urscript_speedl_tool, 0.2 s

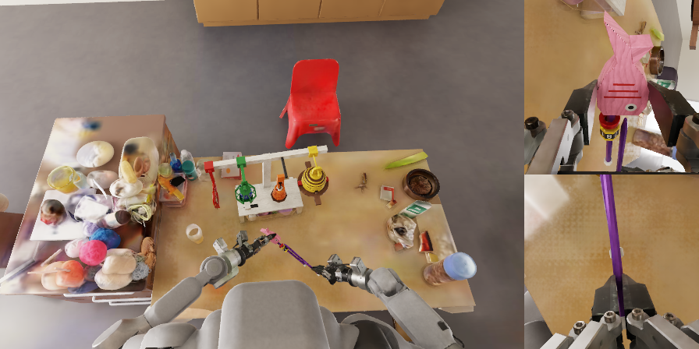R 196 1291 239, -69 67 28, 56 24 80, 7. L 29 1242 354, 68 50 53, 46 -86 21, 42. Camera 1451, -1 89 46, 100 1 0

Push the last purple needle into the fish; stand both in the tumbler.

speedl(in_tool([0.016, -0.007, 0.010, 0.01, 0.01, -0.01]), a=5) # right
rq_move(255) # right
speedl(in_tool([0.000, 0.000, 0.000, 0.00, 0.00, 0.00]), a=5) # left
rq_move(255) # left
